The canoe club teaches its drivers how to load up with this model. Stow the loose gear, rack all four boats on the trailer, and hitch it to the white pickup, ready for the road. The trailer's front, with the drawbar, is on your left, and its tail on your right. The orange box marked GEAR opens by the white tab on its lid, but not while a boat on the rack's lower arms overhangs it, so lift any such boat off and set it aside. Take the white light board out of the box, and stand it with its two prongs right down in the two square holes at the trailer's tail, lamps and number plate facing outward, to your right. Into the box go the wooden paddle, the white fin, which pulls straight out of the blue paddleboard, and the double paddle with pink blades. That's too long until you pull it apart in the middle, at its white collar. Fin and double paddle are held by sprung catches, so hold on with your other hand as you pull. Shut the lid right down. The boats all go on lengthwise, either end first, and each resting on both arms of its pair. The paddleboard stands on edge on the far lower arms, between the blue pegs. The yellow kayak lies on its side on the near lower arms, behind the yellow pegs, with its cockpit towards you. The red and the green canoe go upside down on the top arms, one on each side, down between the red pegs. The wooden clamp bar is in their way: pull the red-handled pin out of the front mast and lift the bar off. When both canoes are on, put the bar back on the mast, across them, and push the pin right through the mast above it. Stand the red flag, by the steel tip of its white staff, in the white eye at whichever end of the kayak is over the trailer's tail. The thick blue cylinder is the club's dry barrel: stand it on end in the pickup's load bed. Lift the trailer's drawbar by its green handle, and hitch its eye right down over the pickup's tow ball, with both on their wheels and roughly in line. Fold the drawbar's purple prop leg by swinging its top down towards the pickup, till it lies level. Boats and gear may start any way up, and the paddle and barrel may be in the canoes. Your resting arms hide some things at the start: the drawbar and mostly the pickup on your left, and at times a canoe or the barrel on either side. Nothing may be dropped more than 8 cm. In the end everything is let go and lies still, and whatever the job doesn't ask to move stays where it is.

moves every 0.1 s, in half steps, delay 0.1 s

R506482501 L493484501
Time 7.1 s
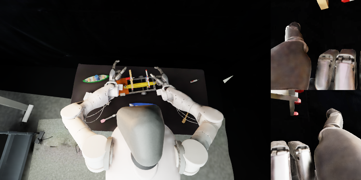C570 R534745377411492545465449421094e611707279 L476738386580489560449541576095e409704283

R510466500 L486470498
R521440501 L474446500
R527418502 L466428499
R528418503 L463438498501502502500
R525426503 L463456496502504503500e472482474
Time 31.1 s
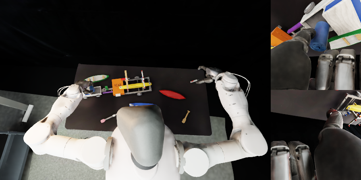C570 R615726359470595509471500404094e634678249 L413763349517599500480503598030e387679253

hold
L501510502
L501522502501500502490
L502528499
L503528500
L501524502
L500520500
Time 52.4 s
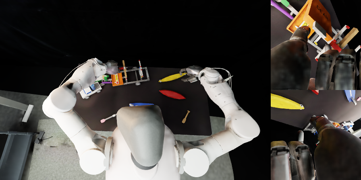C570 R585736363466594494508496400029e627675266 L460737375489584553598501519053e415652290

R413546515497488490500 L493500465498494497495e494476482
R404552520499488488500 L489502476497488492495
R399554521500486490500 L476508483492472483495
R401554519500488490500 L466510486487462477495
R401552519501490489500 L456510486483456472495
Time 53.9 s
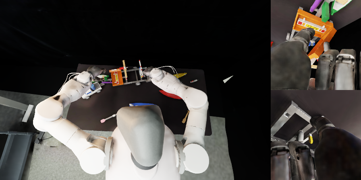C570 R522770376496600496526497403029e585687301 L437750372517598513509485599034e400663279

R494502499 L505544516474460477500
L503530510480472485500
L502520503487484490500
L503510500493492495500
L500506497
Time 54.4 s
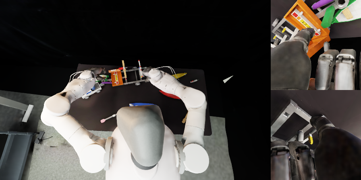C570 R520771376497600496526497403029e583688302 L437758376530595504479503598034e404668285

L500504497
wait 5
L500512500
L499522498
L500528497500500497500
L500532500501500494500
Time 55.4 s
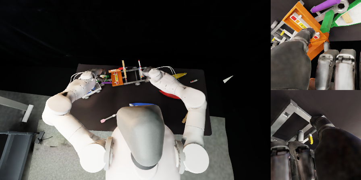C570 R520771376497600496526497403029e583688302 L437762375530595503479504598034e405670286

L500534500
L500534497502500496500
L500530497
L499526498500500497500
L501512502500500497467
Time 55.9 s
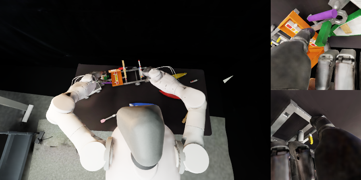C570 R520771376497600496526497403029e583688302 L437770375534594504479504598034e406675288

L500502500499500498467
L500500500500500500490
L502500499500500500490
L501500502500500500490
hold
hold
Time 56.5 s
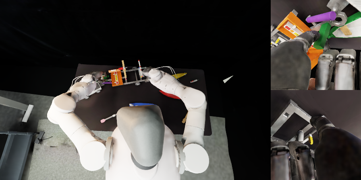C570 R520771376497600496526497403029e583688302 L437771375534594504479504598012e407676288

hold
hold
L503486500499500506490
L503474500497500510490
L504468499499500511490
L507466499500500513490
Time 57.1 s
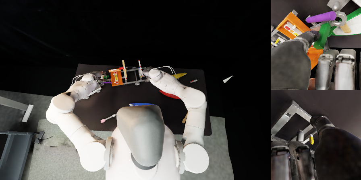C570 R521771376498600496526497403029e583688302 L437768375529596502478504598012e406673288

L505476491501496507490
R496500498 L502488480501492502490
R496500498 L501494479502492499490
R494498499 L500494480502492499490
R494498499 L500494490
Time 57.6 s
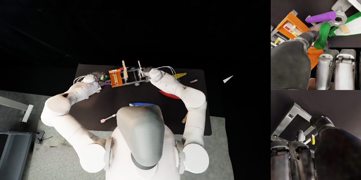C570 R521771376498600496526497403029e584688302 L437765370524597503472504596012e404669285

L500496500
L502496503
L502496503
L502496503
L502496503
L501496502
L501498502
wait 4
R499508498 L500508503500500497490
R499516498 L499514506502500496490
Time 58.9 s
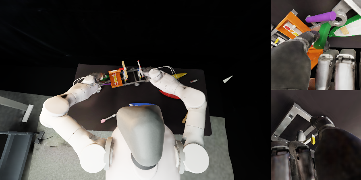C570 R521772376497600496526497403029e583688302 L436765369525597504471504596012e403669283

R500524497 L500518500502500493490
R500500500500500500500 L500500500500500500490
R500500500 L500500500500500500490
R500504503 L501504502
R500504500 L502504499
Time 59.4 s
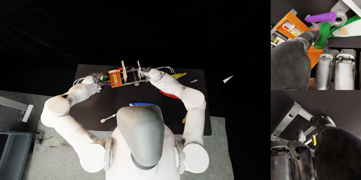C570 R520772377496600498526499403029e583688302 L436767370527596506470503595012e403670284

R502504499
R503504498
R503502498498500504471 L502506496500500497490
R503502498496502511471 L502510496
R506500501492502516500 L499512496501500494490
